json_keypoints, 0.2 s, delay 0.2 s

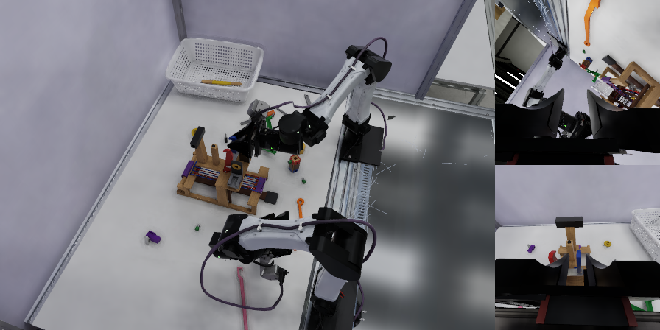R 357 -9 238, 100 -3 -9, -3 -100 -2, 30. L 177 150 147, -36 -70 -61, 81 9 -57, 43. Camera 126 621 1074, 16 -55 -82, -96 -28 -1
{"right": {"points": [237.6, -5.5, 248.4, 357.9, 16.1, 238.6, 356.4, -34.1, 237.7]}, "left": {"points": [219.6, 234.3, 220.9, 202.5, 152.7, 129.0, 151.1, 147.1, 165.2]}}

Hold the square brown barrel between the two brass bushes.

{"right": {"points": [236.5, -8.4, 250.2, 356.5, 15.4, 239.7, 355.6, -36.5, 239.3]}, "left": {"points": [219.7, 234.1, 221.1, 202.7, 152.6, 129.0, 151.0, 147.0, 165.4]}}
